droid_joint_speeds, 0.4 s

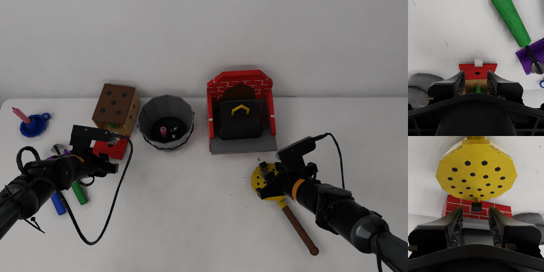R joints 16 100 -45 -74 -7 66, 388 -163 82, 58 28 -77, -43 90 0, 34. L joints -1 107 -58 -10 17 14, 422 264 72, 48 -5 -88, 15 99 3, 38. Camera 143 -3 776, 44 0 -90, 0 -100 0

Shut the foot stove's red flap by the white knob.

[0.00, 0.00, 0.00, 0.00, 0.00, 0.00, 0.66, 0.03, 0.02, -0.04, -0.07, 0.13, 0.08, 0.62]
